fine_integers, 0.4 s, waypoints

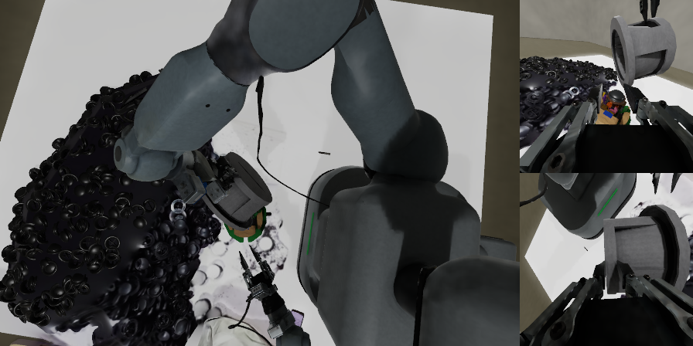R 323 -145 484, -46 -1 -89, 64 69 -34, 21. L 265 74 354, 61 -77 -19, -75 -64 17, 38. Camera 246 -89 1187, 2 -12 -99, -99 -16 0
32303,-14460,48410,-10598,-24823,2753,2141,26496,7424,35397,18892,-7115,14371,3825

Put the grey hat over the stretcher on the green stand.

36228,-8441,45565,-11236,-24333,787,0,26515,7432,35412,18886,-7126,14373,3744
